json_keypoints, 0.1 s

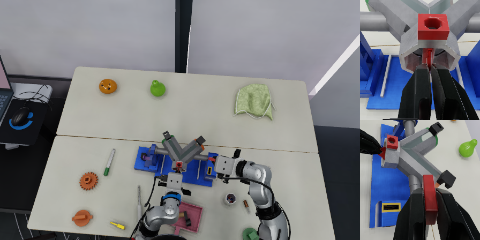R 341 -119 263, 43 69 -58, 88 -18 43, 10. L 323 3 147, 91 -9 -41, -10 -99 0, 3. Camera 39 -18 1109, 47 3 -88, 6 -100 0
{"right": {"points": [289.3, -202.6, 332.4, 327.3, -116.7, 256.3, 353.7, -122.2, 269.2]}, "left": {"points": [214.5, 14.6, 196.4, 322.3, -8.2, 147.4, 324.6, 15.1, 147.3]}}

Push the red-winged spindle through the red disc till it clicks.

{"right": {"points": [296.0, -166.2, 350.3, 326.9, -62.7, 297.0, 345.6, -67.4, 302.5]}, "left": {"points": [214.4, 14.9, 196.2, 322.3, -6.2, 147.1, 324.3, 13.7, 147.1]}}
